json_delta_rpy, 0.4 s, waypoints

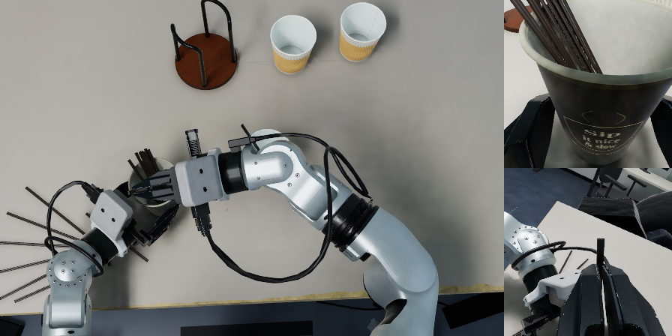R 286 118 204, -13 97 -22, 91 21 37, 3. L 328 124 41, 74 -63 -26, -65 -76 1, 61. Camera 65 -18 939, 32 0 -95, 1 -100 0

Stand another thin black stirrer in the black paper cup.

{"right": {"position": {"x": 28.2, "y": -1.6, "z": -49.7}, "rotation": {"roll": -1.7, "pitch": 9.4, "yaw": -9.9}, "grip": 0.00}, "left": {"position": {"x": -0.1, "y": 0.2, "z": 0.0}, "grip": 0.71}}
